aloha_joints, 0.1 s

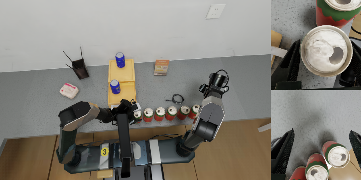R joints -33 80 -51 16 -4 10, 265 -510 203, 47 -44 -77, -68 -74 1, 81. L joints -62 116 -51 -21 -2 10, 201 -71 83, 23 -66 -72, -94 -33 0, 66. Camera -142 -49 978, 51 -2 -86, -8 -100 -2
[-1.085, 2.016, -0.897, -0.362, -0.037, 0.174, 0.74, -0.581, 1.403, -0.892, 0.276, -0.065, 0.166, 0.91]

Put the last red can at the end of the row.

[-1.084, 1.985, -0.897, -0.340, -0.037, 0.176, 0.92, -0.581, 1.403, -0.892, 0.276, -0.065, 0.166, 0.91]
